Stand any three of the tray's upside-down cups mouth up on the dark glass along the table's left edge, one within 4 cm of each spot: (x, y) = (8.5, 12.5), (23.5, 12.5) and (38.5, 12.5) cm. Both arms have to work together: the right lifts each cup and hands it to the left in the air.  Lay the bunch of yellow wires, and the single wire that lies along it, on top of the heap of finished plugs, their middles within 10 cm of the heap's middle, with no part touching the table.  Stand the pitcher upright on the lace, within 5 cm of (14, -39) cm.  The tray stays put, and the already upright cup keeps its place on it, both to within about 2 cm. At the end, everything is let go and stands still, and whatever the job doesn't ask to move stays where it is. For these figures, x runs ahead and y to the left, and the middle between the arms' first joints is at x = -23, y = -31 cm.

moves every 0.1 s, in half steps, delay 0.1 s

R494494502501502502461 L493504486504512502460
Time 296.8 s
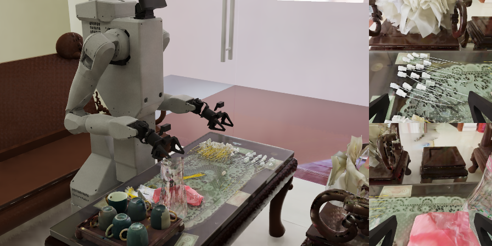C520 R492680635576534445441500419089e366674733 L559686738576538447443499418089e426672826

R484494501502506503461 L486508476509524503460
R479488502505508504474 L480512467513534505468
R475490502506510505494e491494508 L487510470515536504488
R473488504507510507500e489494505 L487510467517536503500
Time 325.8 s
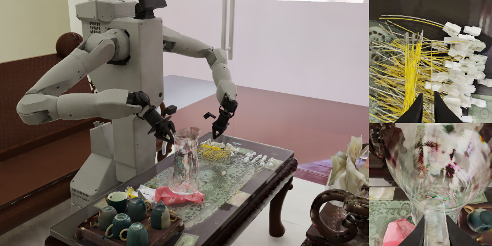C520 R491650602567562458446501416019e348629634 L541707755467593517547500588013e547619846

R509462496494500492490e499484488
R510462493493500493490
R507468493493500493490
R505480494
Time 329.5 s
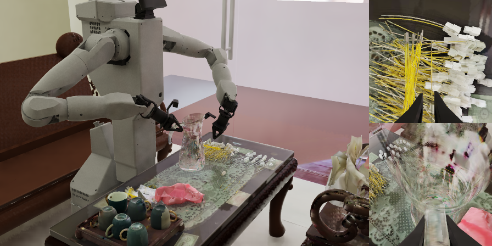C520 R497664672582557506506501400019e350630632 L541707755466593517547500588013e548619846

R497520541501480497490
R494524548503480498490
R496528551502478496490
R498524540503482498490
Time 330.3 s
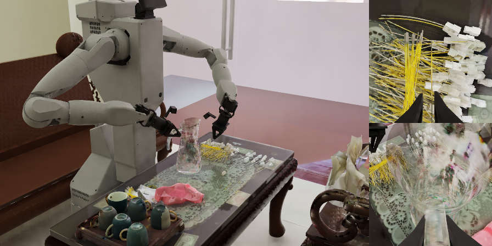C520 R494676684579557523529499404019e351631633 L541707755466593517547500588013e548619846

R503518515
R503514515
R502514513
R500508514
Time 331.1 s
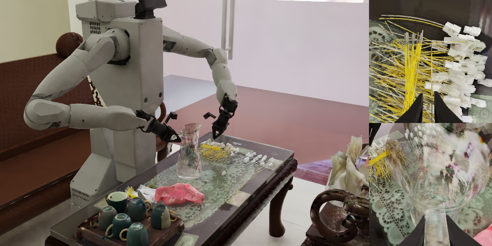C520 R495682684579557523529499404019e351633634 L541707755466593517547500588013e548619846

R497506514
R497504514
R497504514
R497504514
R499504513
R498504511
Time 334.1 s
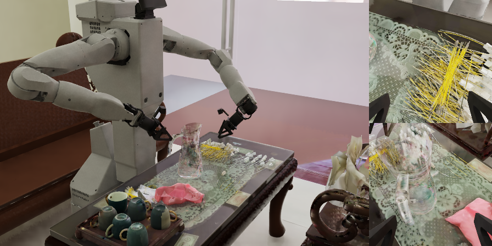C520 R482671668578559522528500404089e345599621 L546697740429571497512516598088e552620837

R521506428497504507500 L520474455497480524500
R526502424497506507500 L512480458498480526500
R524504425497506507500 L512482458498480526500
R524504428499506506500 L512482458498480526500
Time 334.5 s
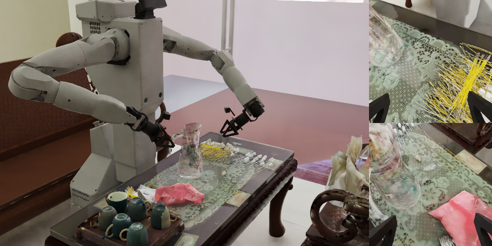C520 R486673654575563520525500403089e346599620 L549692731419556485494519598088e553621832

R521506428499504506500 L510482457498480526500
R520506426499504506500 L507484457498480526500
R517506423497506507500 L503488459498482528500
R513506423498506508500 L503490459498480528500
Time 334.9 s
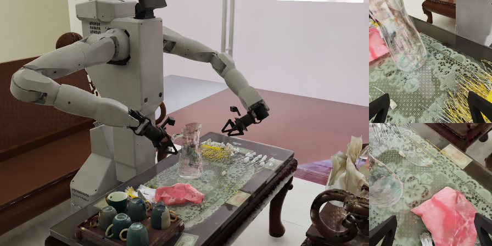C520 R489675640572567517522501402089e348602620 L552687723413540471477518595088e554623828

R510506426498506508500 L504490456499480527500e499514477
R506506423498506508500 L502490457499480527500e500514478
R504506425498506508500 L504488456498480526500
R500508422497504509500 L504486453498480526500
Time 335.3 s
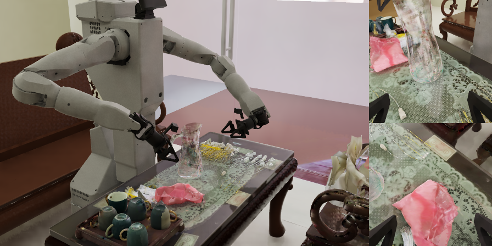C520 R490677626568572514518501402089e350604620 L552685715412523458460513591088e553627824

R499508423497504509500 L503488454498480526500
R496510423498506511500 L498492455498480528500
R493510425500506510500e508520502 L494496456498480528500
R489510427500506510500 L494498456499480527500
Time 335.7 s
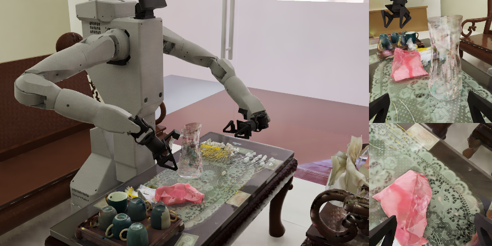C520 R489679610562577510516501401089e352606619 L554680705417506445445507583088e552631821

R485516428498506511500 L494496456499482527500
R479522430499504513500 L497492453498480528500
R483512429498504511500 L496494452496480527500
R482508428498506511500 L491498455498480528500
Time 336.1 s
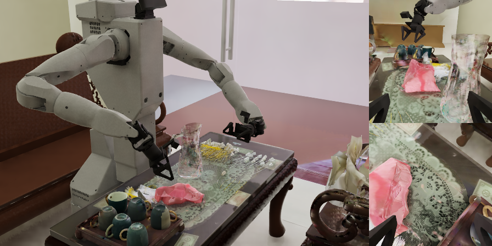C520 R485683597556583508513501401089e354609619 L555678696426490433433496574088e549636818

R480510429498506511500 L491500455498482528500
R478512428498506511500 L491498455498482528500
R476514429498506511500 L490496454498482528500
R479512437500504510500 L491496455498482526500
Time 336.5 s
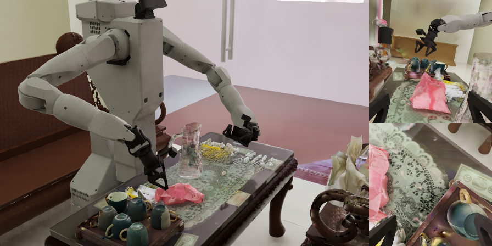C520 R480685582549587505509500400089e356610618 L555677687440476424425484564088e546641816

R484508445498504508500 L490498464497486521500
R490504456500504507500 L490498471500488517500
R496502476 L493498483500494510500
R496502481 L494498487498496508500e486518497
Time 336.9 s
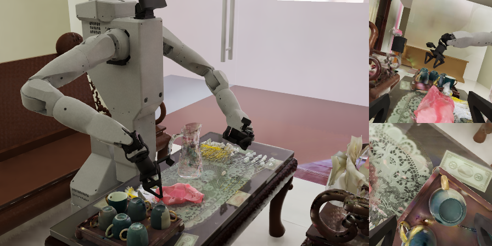C520 R477687572543590503506500400089e359611618 L554676680452468418421474556088e543645814

R495504482499500503500 L498498487498494508500e485518496
R494506480 L497502485500494510500
R498502482499502503500 L489506491500498507500
R498502487 L492502488500496507500
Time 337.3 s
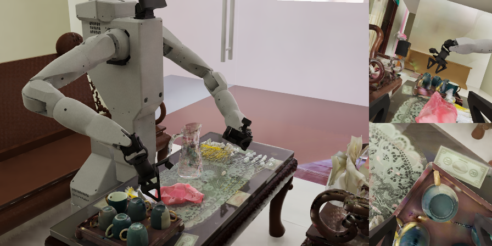C520 R475688569541591502506500400089e360612617 L555675678457465417421471553088e541647814

R497504488499500503500 L497500488500496507500
R497504488e505492494 L496500491499496506500
R497502488499500503500e507492493 L495500489499496506500
R499494488 L495500493
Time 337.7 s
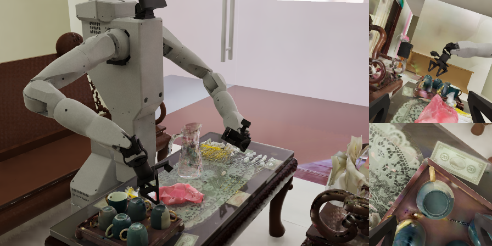C520 R474690567539592503506501400089e361612617 L554675676461463416420467551088e540648813

R505488489 L495498496
R502494496 L499498498
hold
hold
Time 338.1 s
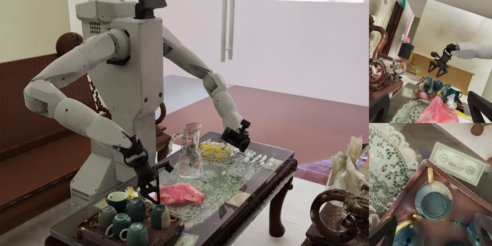C520 R475689566539592502505500400089e362612616 L554675675462463415421466551088e540649813

hold
R496522501
R489544502
R495560503
R498570508
R513566513
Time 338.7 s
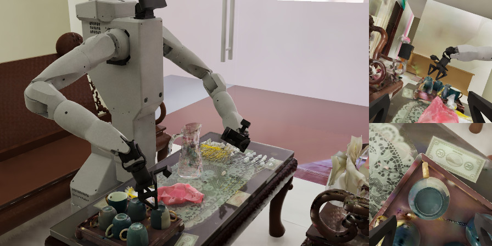C520 R473695564539592501505499400089e362614617 L554675675462462415421466551088e540649813

R518558509
R516544501
R514534500
R510516500501500497460
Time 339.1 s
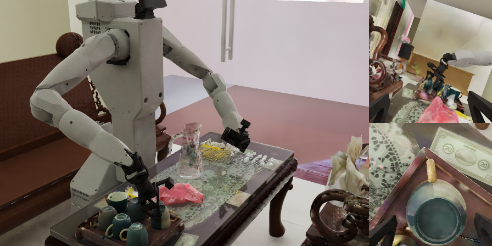C520 R474707566538592503505501400089e366621619 L554675675462462415421466551088e540649813

R506504498499500498460
R504498499500500500460
R503500501500500500460
R502498499500500500460
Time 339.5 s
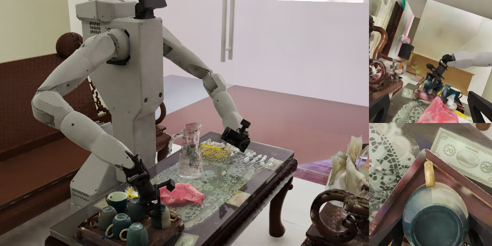C520 R475708567539592503506501400070e367623619 L554675675462462415421466551088e540649813

R502498499500500500460
R502468499
R502436499
R504402499
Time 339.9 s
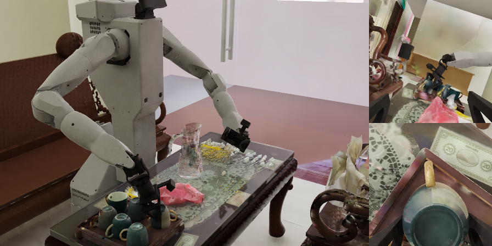C520 R475707567538593503505501400070e366621619 L554675675462462415421466551088e540649813

R503380491
R507378495499502496490
R512384511505500494490
R528422537513500491490
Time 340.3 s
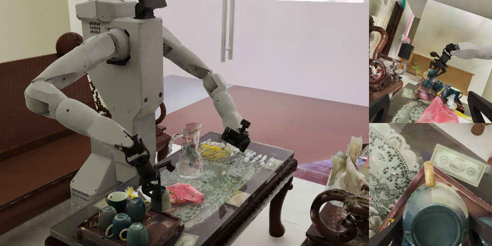C520 R476686567539592503504502400070e362613616 L554675675462462415421466551088e540649813

R541456552519500489490
R545476559523500487490
R551484567524500486490
R551484572526498485490
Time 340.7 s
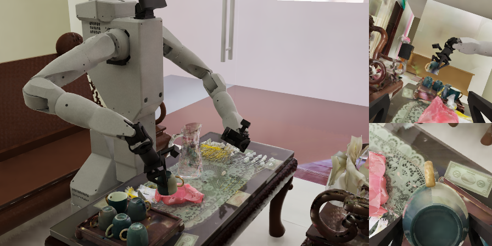C520 R482676575546588513503513401070e362610616 L554675675462462415421466551088e540649813

R550482565524500486490
R550480563524500486490e514514500
R551482564524500486490e514512500
R552476562521500485490
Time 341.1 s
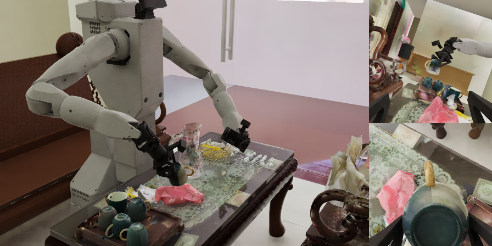C520 R492674589554579529505532405070e365615616 L554675675462462415421466551088e540649813

R555470559522500483490
R554474565525500483490
R549486568524500486490
R548490571524498486490e518524505
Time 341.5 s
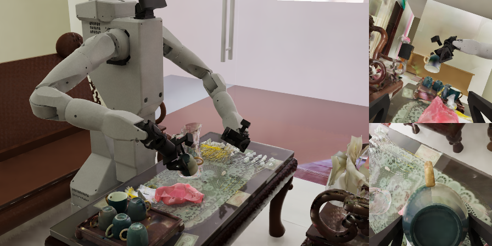C520 R501669597562569537507542410070e368619617 L554675675462462415421466551088e540649813

R550490573526498485490e519522504
R551482564523500484490
R557472558524500481490
R555476567526500482490
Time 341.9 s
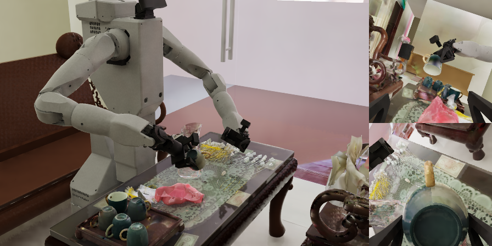C520 R510669610567558547511555417070e371625619 L554675675462462415421466551088e540649813

R550488570526500485490e527532511
R550492570526500485490e527530511
R549490568525498483490
R554476558524500481490
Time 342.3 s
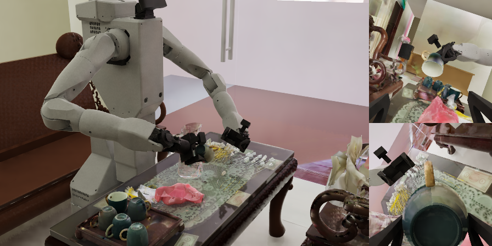C520 R519668622571543555516567428070e376632621 L554675675462462415421466551088e540649813

R554478565526500482490
R552490569528500484490
R550492565526502485490
R550492565526500485490e534540525
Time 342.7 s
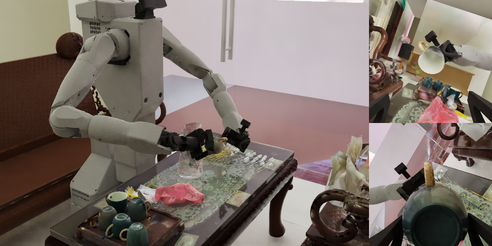C520 R529665633576526560523576439070e382640625 L554675675462462415421466551088e540649813

R550490565528500484490e537540526
R550484563526500482490
R552480562526502482490
R550486565526500482490
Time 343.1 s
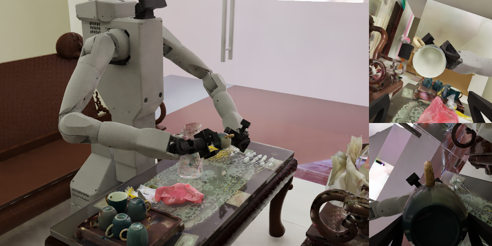C520 R539665646578507562530583453070e390650632 L554675675462462415421466551088e540649813

R547490562526500485490
R530492545518500490490
R524492535515500490490
R522486529514500488490
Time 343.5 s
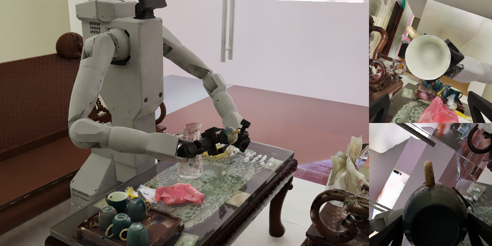C520 R545665656578495562535586462070e396656638 L554675675462462415421466551088e540649813

R522486526513500491490
R520492525513500494490
R515488526512500492490e518522526
R514490520509500492490e514520524
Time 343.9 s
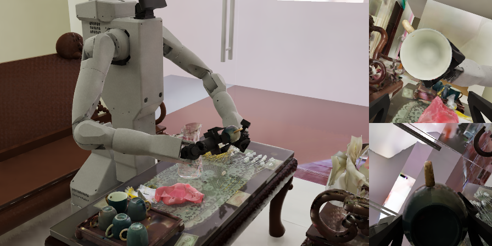C520 R549665659578488561538586467070e399659641 L554675675462462415421466551088e540649813

R511490517507500493490
R510494518507498495490
R510490515507500495490
R509490513508500494490
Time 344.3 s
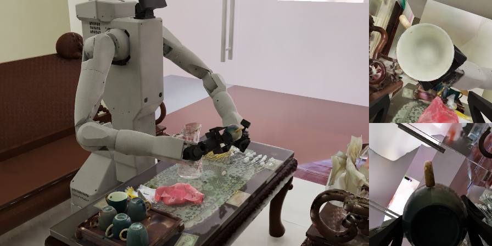C520 R551665662578485560540587470070e401662645 L554675675462462415421466551088e540649813

R507488510507500495490
R502492506
R499492503
R501492502
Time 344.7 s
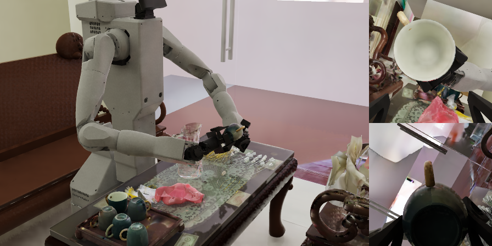C520 R552665663578482560541587472070e402663646 L554675675462462415421466551088e540649813

R500492500
R500490500
R499492503
R499494503
R499494503
R501496502
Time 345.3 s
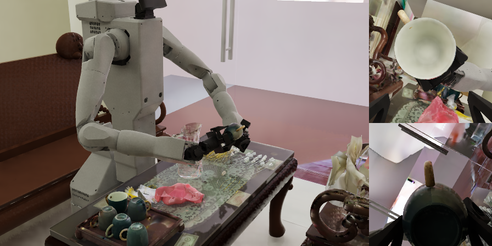C520 R552664663578481560541587473070e402663646 L554675675462462415421466551088e540649813

hold
hold
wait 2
L504482492
L509464484
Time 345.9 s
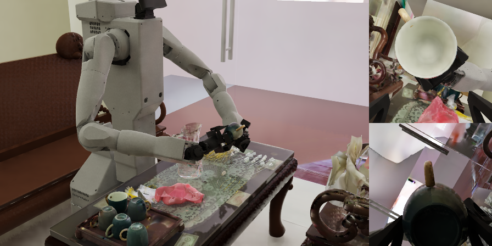C520 R552664663578481560542587473070e402663646 L554675675462462415421466550088e540649813

L507454476
L506448469
L502450464
L496456466
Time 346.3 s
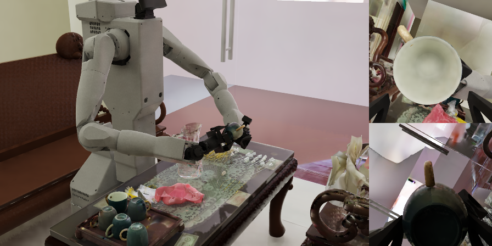C520 R552664663578481560542587473070e402663646 L555668671463462415420466550088e541647811

L492466471e501502484
L493472476e498504487
L495486486500500500460
L494502495500502500460
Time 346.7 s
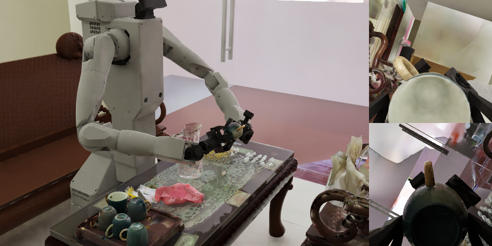C520 R552664663578481560542587473070e402663646 L555660665463461416420467550082e543646809

L496506501500502500460
L494504499500502500460
L493504500500500500460
L493504500500500500460
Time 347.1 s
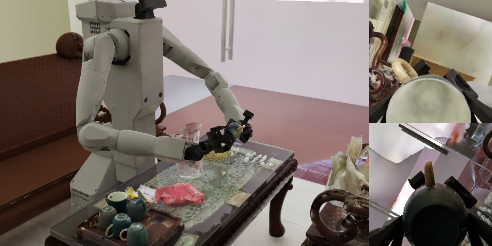C520 R552664663578481560542587473070e402663646 L555660665463461416420467550074e542647808

L496504501
L496506501
L497504499
L498504501
L497504499
L497502499
L497502499
L497502499
R500498500500500500521
R500498500500500500521
R499500498500500500520
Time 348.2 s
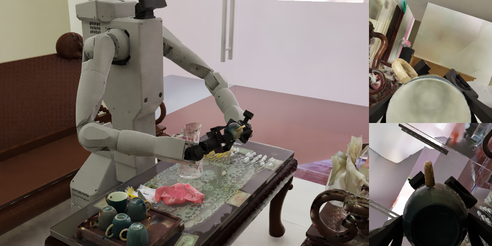C520 R552664663578481560542587473078e402663646 L555660665463461415420467550074e542647809

R500506500 L503494501
R498506501 L510490500
R498506501 L508492502
R498506501 L508494502
R483506475 L522494526502500499490
R466506450 L537498550
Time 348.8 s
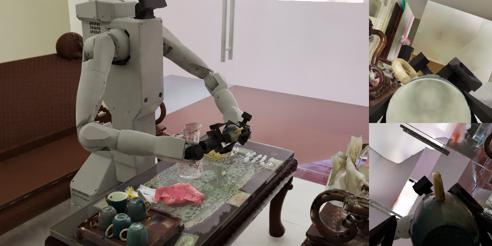C520 R552663663578480560543587474090e402662645 L553662665462462416421466551074e542647809

R466506446 L539498553
R462510437493504507500 L552506559508496494490
R455516441492502510500 L546510561513498491490
R450518445492502510500 L543508563515500490490e507476553
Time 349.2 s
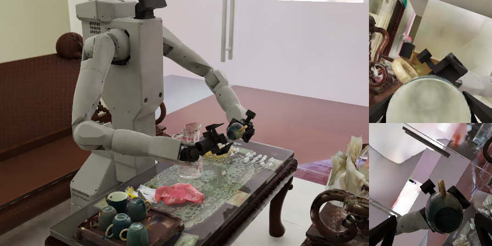C520 R546661653578481560543586472090e398659642 L559664674462466414420465549074e543644816

R446518442489504515500e447474478 L547510562517500486490e507472553
R443514442484506518500e440468476 L545514559520498484490
R443514449482506520500 L538518556523500484490
R441520449481506522500 L541512557523500484490
